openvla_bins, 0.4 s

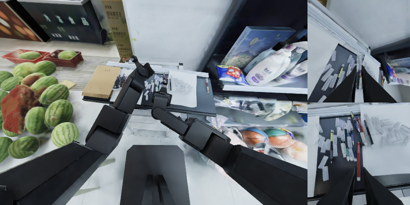R 55 -36 587, 14 -17 98, 97 21 -10, 20. L -20 -202 589, 37 -44 82, 72 -42 -55, 11. Base. Camera 531, 1 -48 -88

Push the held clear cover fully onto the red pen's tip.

127 133 130 126 128 130 54 128 128 128 128 128 128 17 128 128 128
